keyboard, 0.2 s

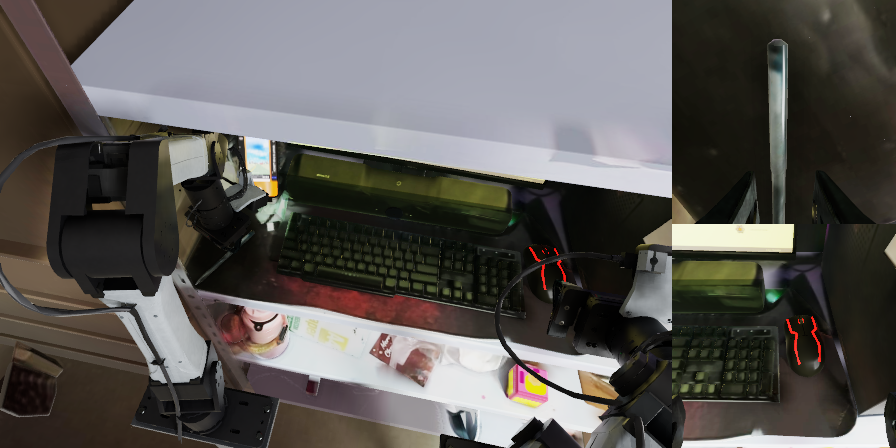R 335 487 249, 16 53 83, 98 0 -18, 98. L -200 680 456, 4 100 4, 80 -1 -60, 28. Camera 718, 0 80 59, 100 -1 0

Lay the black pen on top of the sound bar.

L> a1 f7 x1
